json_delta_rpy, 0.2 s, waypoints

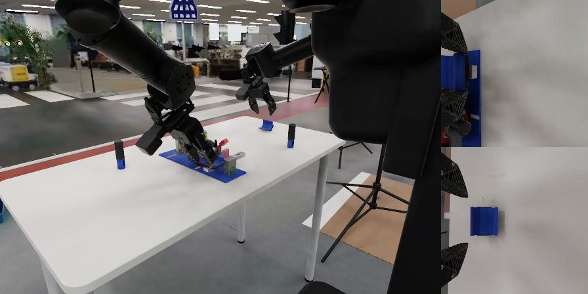R 554 -465 83, 2 -47 -88, 100 5 0, 67. L 358 99 65, 1 -52 -86, 100 0 1, 54. Camera -232 644 403, 65 -68 -34, -72 -70 0

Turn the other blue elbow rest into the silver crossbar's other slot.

{"right": {"position": {"x": 0.7, "y": -5.6, "z": -6.0}, "rotation": {"roll": -1.1, "pitch": 0.4, "yaw": -0.4}}, "left": {"position": {"x": 0.0, "y": 0.0, "z": -0.1}, "grip": 0.14}}
